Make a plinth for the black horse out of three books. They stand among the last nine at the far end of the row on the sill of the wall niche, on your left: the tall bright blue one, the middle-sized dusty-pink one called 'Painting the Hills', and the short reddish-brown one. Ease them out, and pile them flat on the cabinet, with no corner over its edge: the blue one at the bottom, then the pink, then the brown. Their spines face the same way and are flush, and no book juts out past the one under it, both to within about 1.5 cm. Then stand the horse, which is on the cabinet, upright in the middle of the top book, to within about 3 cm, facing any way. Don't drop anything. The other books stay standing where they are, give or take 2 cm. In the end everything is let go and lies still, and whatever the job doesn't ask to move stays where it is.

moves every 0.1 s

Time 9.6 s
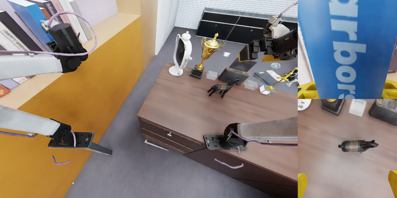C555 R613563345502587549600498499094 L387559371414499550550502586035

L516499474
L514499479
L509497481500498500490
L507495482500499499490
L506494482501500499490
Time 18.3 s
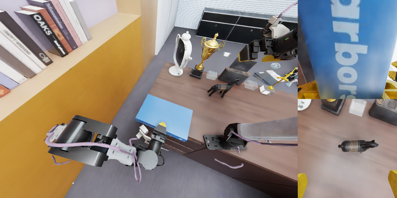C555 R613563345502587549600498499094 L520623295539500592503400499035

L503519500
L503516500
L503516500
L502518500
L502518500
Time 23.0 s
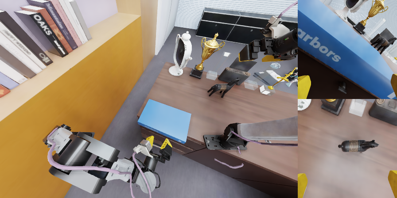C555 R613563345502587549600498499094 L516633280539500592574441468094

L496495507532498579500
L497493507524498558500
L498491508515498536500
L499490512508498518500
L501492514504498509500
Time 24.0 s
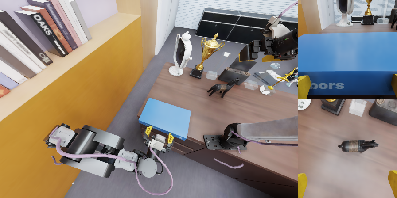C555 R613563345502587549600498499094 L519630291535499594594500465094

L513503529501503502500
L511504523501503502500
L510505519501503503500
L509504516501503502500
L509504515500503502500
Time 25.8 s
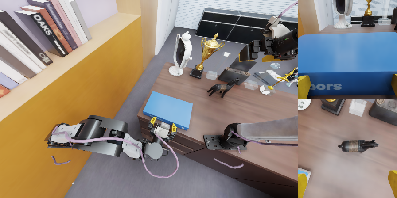C555 R613563345502587549600498499094 L524630303537500593593501463094

L501504504
L501504503
L500502501
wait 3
L495493492
L491486484
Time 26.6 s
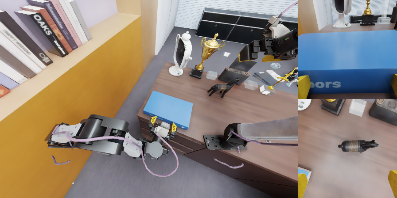C555 R613563345502587549600498499094 L524631304538500593593503462094

L480471481500498500500
L473454481500496498500
L466436491500493496500
L461430503500490495500
L456438518500489497461
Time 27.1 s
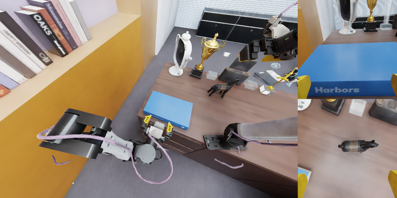C555 R613563345502587549600498499094 L515616300536500593593502464085

L454448530500488499461
L458461536500488501478
L463468536500490501500
L468473531500492500500
L469475529501493500500
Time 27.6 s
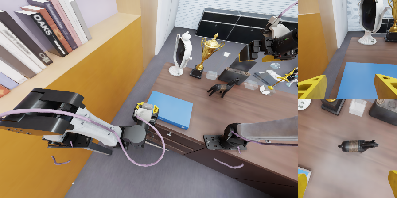C555 R613563345502587549600498499094 L501603315523500597597502477055

L469474529500493499500
L470472529500493499500
L471470529500493499500
L471472528500494499500
L471476528500494500500
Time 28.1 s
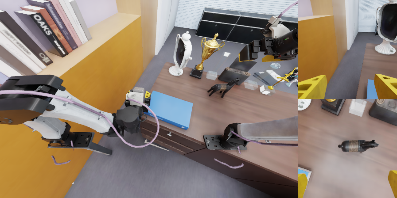C555 R613563345502587549600498499094 L490594328512500599599502488055

L469478527500493500500
L470477527500492500500
L469478527500491500500
L468478527500491500500
L468478527500490500500
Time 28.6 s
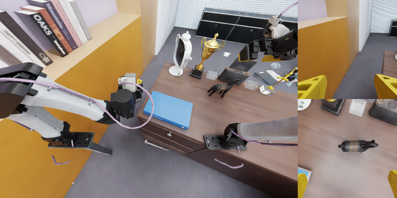C555 R613563345502587549600498499094 L479588342498500600600502502055

L468478527501490499500
L469478527501490499500
L469476527501489499500
L469474526501489499500
L469471526501489498500
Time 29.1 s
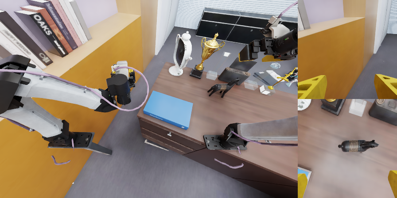C555 R613563345502587549600498499094 L467583355482500598598503518055

L469472526501488498500
L469474526501488499500
L468476525501488499500
L467477525501488499500
L467477525501488499500
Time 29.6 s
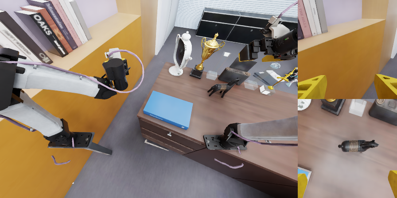C555 R613563345502587549600498499094 L454577367464500593593503535055

L468477525502488498500
L468479525501488499500
L469482524501488500500
L469486525500489500500
L469489525499489501500
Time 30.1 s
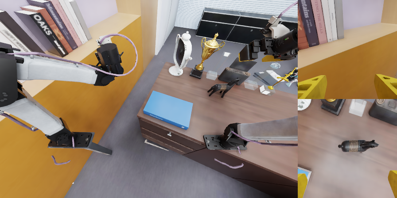C555 R613563345502587549600498499094 L440571379448500586586501552055

L469488526499489501500
L468488526500489501500
L468488525500490500500
L468489524500490500500
L469488524500490500500
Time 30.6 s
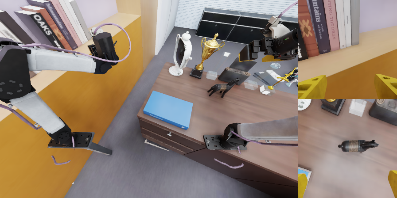C555 R613563345502587549600498499094 L426568391435500576576501565055

L469489525500491500500
L468490525500491500500
L467491524500491500500
L467490524500490500500
L468490523500490500500
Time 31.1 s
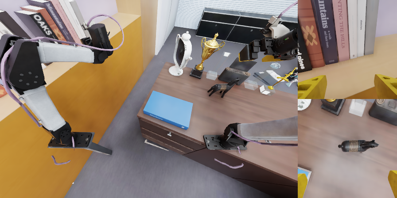C555 R613563345502587549600498499094 L412566403425500566566502575055

L468491523500490500500
L467492523500490500500
L467492522500490500500
L466493522500491500500
L467494521500491500500
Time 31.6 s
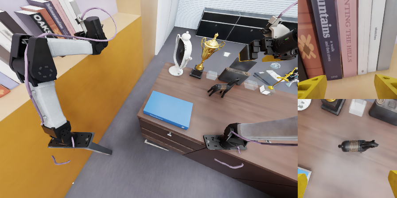C555 R613563345502587549600498499094 L398564414416500555555501584055

L470495520500492500500
L480496514499495500500
L484497510499497500500
L487496508499498500500
L487495509
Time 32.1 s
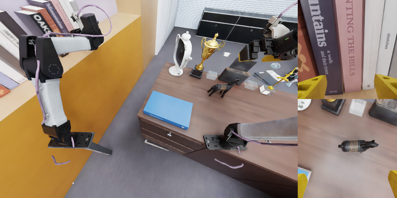C555 R613563345502587549600498499094 L389564420413500549549502587055

L488496508501498500500
L490497506
L493497505
L496496504
L496495503
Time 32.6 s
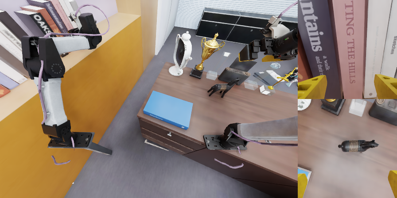C555 R613563345502587549600498499094 L384564423412500547547502588055

L495494503
L494495503
L494495503
L497496502
L499496501
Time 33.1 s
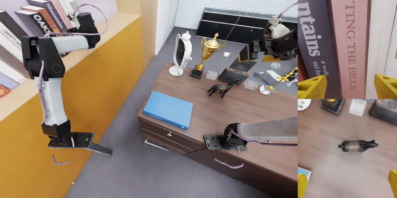C555 R613563345502587549600498499094 L382564424412500547547502588055

L501496500
L502495500
L502495500
L501495500
L501495500
L501495500
L501495499
L501495499
L501496499
L501495499
L501496499
L497496502
L493496505
L489495507
L487496507
L487496507
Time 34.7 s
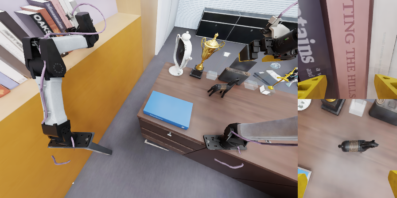C555 R613563345502587549600498499094 L378564426412500547547502588055

L487496507
L489496507
L489496507
L493496504
L496496502
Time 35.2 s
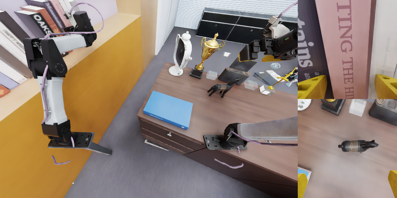C555 R613563345502587549600498499094 L375564429412501548548502588055

L495497500500499501460
L495497500500499501460
L496497500500499501464
L498496500500500500470
L499496500500500500470
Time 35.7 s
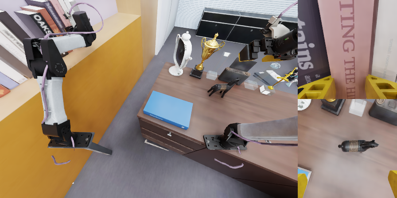C555 R613563345502587549600498499094 L374564429412501548548502588032

L499496500500500500470
L508497495
L518497490
L526497485
L532497481
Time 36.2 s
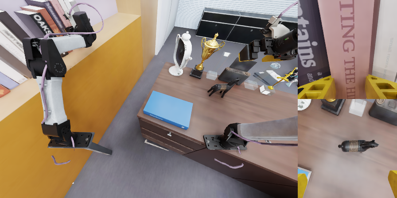C555 R613563345502587549600498499094 L376564428412500548548501588032

L530497484
L522496488
L512496490499498501524
L506496491499498501524
L506496491499498501521
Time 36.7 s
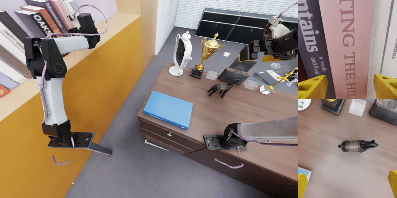C555 R613563345502587549600498499094 L381565426413501548548502587054

L505492492
L505491492
L505491492
L496491496
L488491500
L484491503
L482491505
L487494504
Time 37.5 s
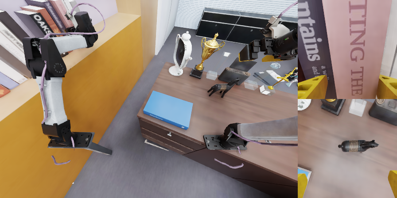C555 R613563345502587549600498499094 L377564427412500547547501588054

L496497503
L502497502499501500460
L504496501499501500460
L504495500500500500465
L503495499500500501470
